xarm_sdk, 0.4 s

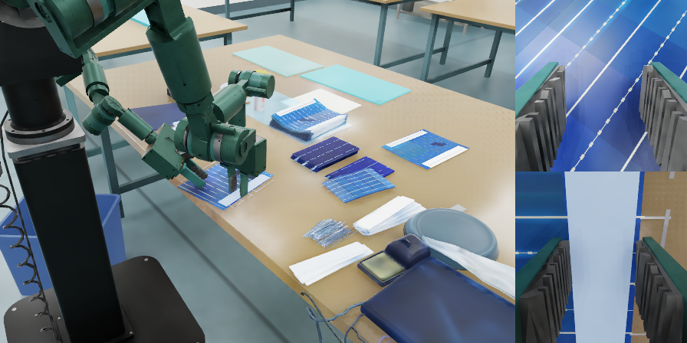R 365 -109 21, 0 1 -100, 33 -94 -1, 30. L 301 -17 24, 58 -40 -71, -56 -83 0, 34. Camera -124 -987 681, 45 73 -52, 85 -53 0
right.set_servo_cartesian([365.1, -109.3, 20.5, -179.5, -0.2, 19.5])
right.set_gripper_position(321)
left.set_servo_cartesian([301.4, -16.6, 23.7, -179.8, -44.7, -34.5])
left.set_gripper_position(360)

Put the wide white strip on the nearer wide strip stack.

right.set_servo_cartesian([363.6, -114.7, 47.8, -179.6, 0.1, 19.3])
right.set_gripper_position(269)
left.set_gripper_position(354)
